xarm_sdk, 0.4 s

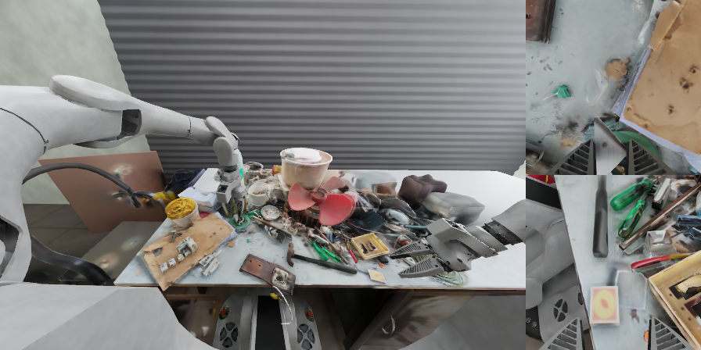R 88 -453 84, 16 55 -82, 96 -27 0, 56. L 284 154 122, 5 -1 -100, 19 98 0, 27. Base. Camera -235 25 598, 89 1 -46, 2 -100 1
right.set_servo_cartesian([87.6, -453.3, 84.3, -180.0, -35.2, 74.1])
right.set_gripper_position(397)
left.set_servo_cartesian([283.9, 154.4, 122.0, -180.0, 2.9, 168.9])
left.set_gripper_position(190)
base.move(0.0, 0.0, 0.0)

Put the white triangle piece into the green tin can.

right.set_servo_cartesian([87.8, -453.3, 84.5, -180.0, -35.3, 74.1])
left.set_servo_cartesian([295.2, 155.1, 127.1, -180.0, 4.0, 172.2])
left.set_gripper_position(146)
base.move(-0.1, 0.0, 0.0)
